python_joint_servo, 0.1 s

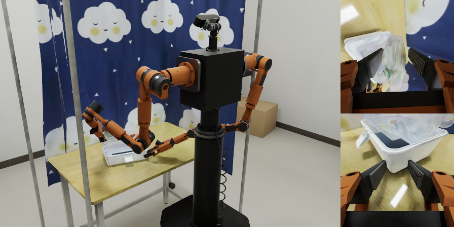R joints 97 -105 -120 -62 6 17 -18, 383 153 31, 66 56 -51, 64 -76 0, 46. L joints -101 -94 65 -114 -38 99 -52, 513 374 179, 53 -53 -66, 66 -22 72, 54. Camera -1038 1140 935, 72 -60 -34, -64 -77 0
right.servo_j([1.685, -1.835, -2.102, -1.084, 0.106, 0.295, -0.307])
right.gripper.move(0.046)
left.servo_j([-1.756, -1.641, 1.139, -1.986, -0.659, 1.733, -0.903])
left.gripper.move(0.054)

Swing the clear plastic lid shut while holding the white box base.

right.gripper.move(0.045)
left.servo_j([-1.713, -1.649, 1.096, -1.992, -0.706, 1.684, -0.842])
